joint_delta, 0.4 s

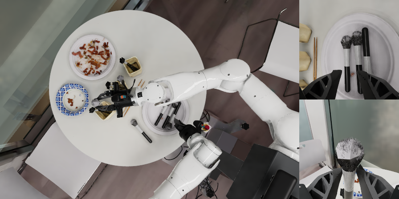R joints -27 -63 23 -78 66 18 -8, 667 52 293, 76 59 -25, 61 -79 -2, 18. L joints 7 -69 28 -128 -89 56 61, 314 -57 109, 57 -26 -78, -80 1 -60, 22. Camera 457 -30 1112, 3 -5 -100, -87 -49 0

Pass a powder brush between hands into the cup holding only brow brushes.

R511475522516541542466482 L485442521527425453543499
